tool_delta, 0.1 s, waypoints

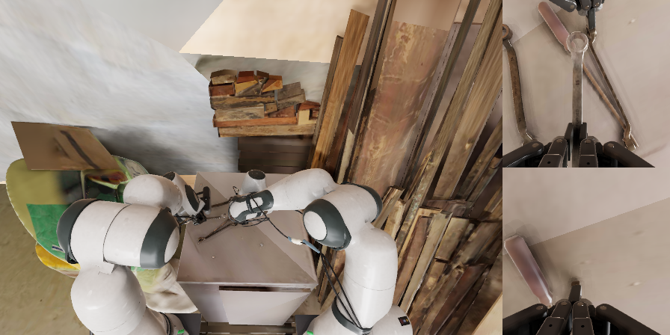R -38 1072 525, -23 97 -11, 43 0 -90, 1. L -198 1033 518, 26 97 3, 13 0 -99, 11. Camera 1107, 2 78 63, 100 -3 0

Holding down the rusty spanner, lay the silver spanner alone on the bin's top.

R497509467500500499499 L531540504501500500489
